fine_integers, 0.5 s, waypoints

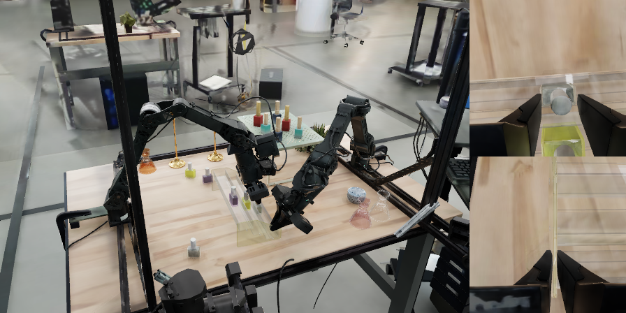R -250 41 53, 6 69 -72, 100 -9 0, 4. L -114 35 64, -4 -26 -96, -99 14 1, 31. Camera -1062 483 789, 82 -32 -48, -37 -93 0
-24960,4075,5303,-18575,-17013,-7525,380,-11427,3542,6404,19150,-22092,2526,3106

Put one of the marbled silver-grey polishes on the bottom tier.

-24974,4108,5358,-18596,-17003,-7511,2588,-8295,5523,12433,19038,-21581,3064,3220
